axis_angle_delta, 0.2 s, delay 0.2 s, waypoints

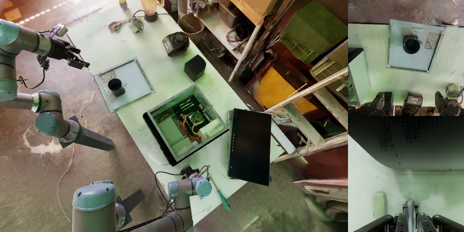R 493 -357 19, -5 22 -97, 100 -2 -6, 12. L 375 372 440, 49 1 -87, -3 100 -1, 87. Camera 449 -277 1158, 16 23 -96, 83 -56 0

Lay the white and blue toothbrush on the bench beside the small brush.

right position: 0.3 0.0 0.3; rotation: -0.16 0.04 -0.99 1.0; gripper: 2.8
